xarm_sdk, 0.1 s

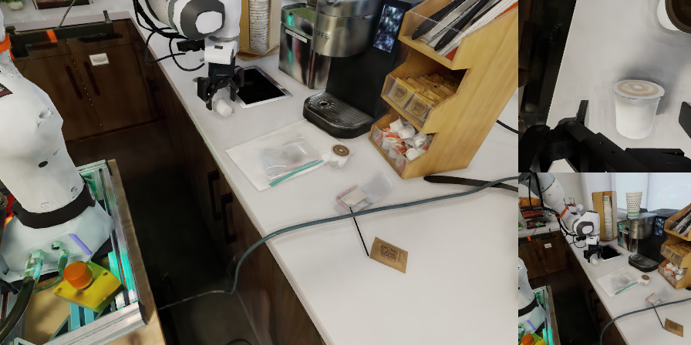R 436 222 34, -6 13 -99, 97 25 -2, 83. Camera 170 -541 483, 34 66 -67, 89 -46 0
arm.set_servo_cartesian([436.2, 221.6, 34.0, -178.8, -8.2, 104.0])
arm.set_gripper_position(808)

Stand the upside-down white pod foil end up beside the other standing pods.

arm.set_servo_cartesian([439.5, 220.7, 29.9, -179.9, 6.3, 103.5])
arm.set_gripper_position(807)
